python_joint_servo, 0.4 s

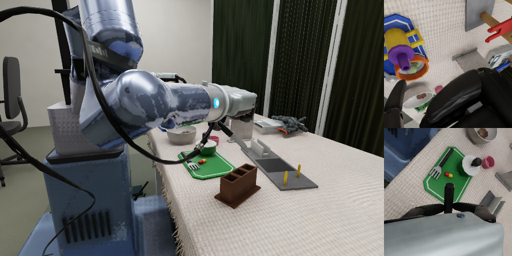R joints 17 -75 -12 -45 -110 100 41, 294 -357 157, 4 58 -81, 73 54 42, 12, tips -11 79 129, -9 116 135, -16 85 83, -34 84 78, -53 89 76. L joints -9 -76 -6 -102 85 83 21, 341 317 169, 40 -54 -74, 89 5 45, 104, tips 19 35 127, 20 156 135, 23 85 77, 39 86 69, 57 92 62. Camera 102 -782 286, 27 92 -28, 96 -28 0
right.servo_j([0.298, -1.313, -0.202, -0.790, -1.914, 1.742, 0.724])
right.gripper.move(0.012)
right.move_thumb(-0.011, 0.079, 0.129)
right.move_index(-0.009, 0.116, 0.135)
right.move_middle(-0.016, 0.085, 0.083)
right.move_ring(-0.034, 0.084, 0.078)
right.move_little(-0.053, 0.089, 0.076)
left.servo_j([-0.157, -1.318, -0.100, -1.779, 1.490, 1.442, 0.362])
left.gripper.move(0.104)
left.move_thumb(0.019, 0.035, 0.127)
left.move_index(0.020, 0.156, 0.135)
left.move_middle(0.023, 0.085, 0.077)
left.move_ring(0.039, 0.086, 0.069)
left.move_little(0.057, 0.092, 0.062)

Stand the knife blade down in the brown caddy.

right.servo_j([0.231, -1.310, -0.178, -0.888, -1.809, 1.688, 0.869])
right.gripper.move(0.000)
